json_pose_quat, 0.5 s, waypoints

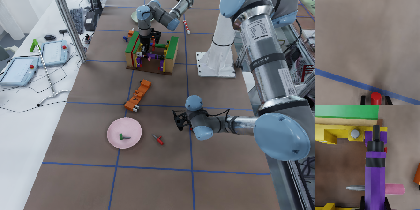R 498 61 134, -3 2 -100, 16 99 1, 31. L 195 555 19, -14 -13 -98, 36 -93 7, 34. Camera 377 1112 1026, 3 -58 -82, -100 -4 0
{"right": {"position": [0.498, 0.061, 0.134], "rotation": [0.014, -0.082, -0.997, -0.009], "gripper": 0.031}, "left": {"position": [0.195, 0.555, 0.019], "rotation": [0.050, 0.979, 0.180, -0.079], "gripper": 0.034}}

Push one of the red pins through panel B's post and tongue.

{"right": {"rotation": [0.015, -0.081, -0.997, -0.008], "gripper": 0.000}, "left": {"position": [0.195, 0.554, 0.018], "rotation": [0.051, 0.979, 0.180, -0.079], "gripper": 0.000}}
